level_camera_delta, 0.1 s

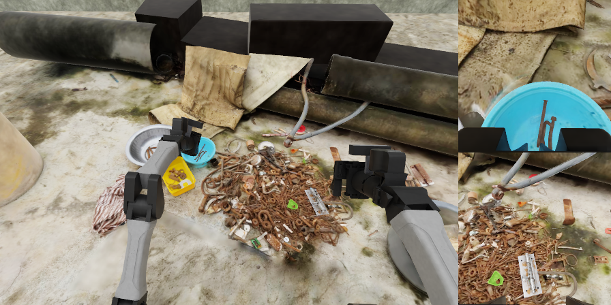R 350 617 377, 2 67 74, 100 0 -2, 74. L -160 808 684, 29 70 65, 91 0 -41, 15. Camera 848, -1 76 64, 100 1 0

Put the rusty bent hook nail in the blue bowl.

R500500500500500500500 L511432483506504500501
